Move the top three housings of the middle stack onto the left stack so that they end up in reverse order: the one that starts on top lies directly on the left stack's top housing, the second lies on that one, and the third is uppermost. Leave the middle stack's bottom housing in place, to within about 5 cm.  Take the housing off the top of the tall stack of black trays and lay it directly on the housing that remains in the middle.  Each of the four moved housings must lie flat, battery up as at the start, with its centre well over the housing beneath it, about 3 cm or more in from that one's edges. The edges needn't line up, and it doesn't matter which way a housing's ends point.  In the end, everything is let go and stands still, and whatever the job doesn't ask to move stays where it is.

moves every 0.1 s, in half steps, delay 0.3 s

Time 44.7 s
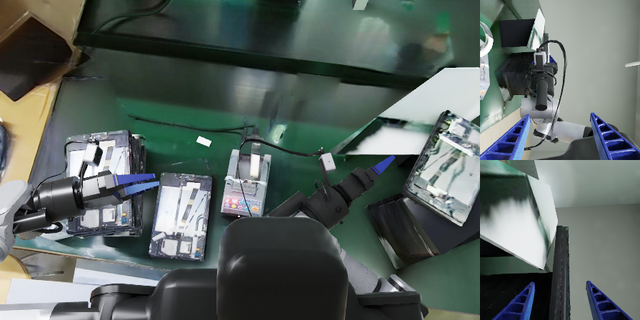C572 R593750334576506564507400501051e582750248 L456727316596502527502400500061e382690246

R521506494498506497500 L498500497
R506504498e494502492
Re492502493
hold
hold
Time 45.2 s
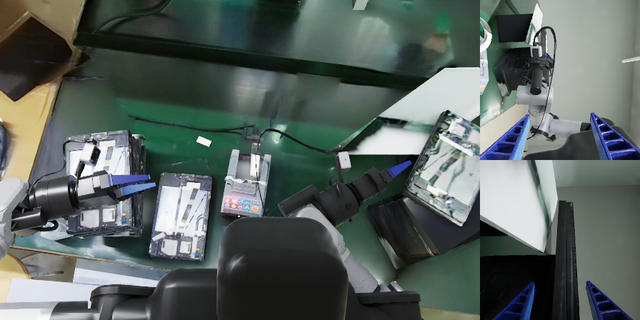C572 R602752331583505556505400502051e579751245 L454727315597500524500400500061e382692247

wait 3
R512496499500504500500
R523490500500508500500
R536492500501514502500e477506503
R546496500501518502500e471506505
R550502496500520500500
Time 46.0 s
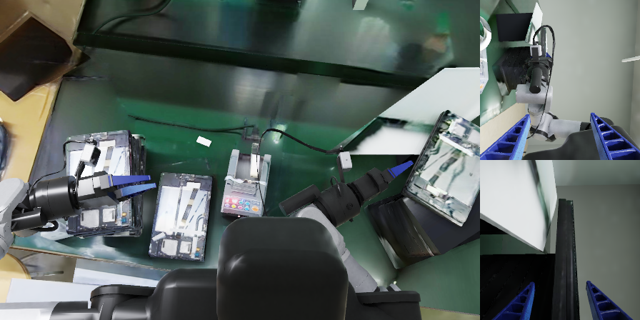C572 R603751331584505554504400503051e578751245 L454727315597500524500400500061e382691247

R550498499499520498500
R543500499500516500500
R536500500500514500500
R527500499500512500500e486502511
R520498500503508500500e483502508
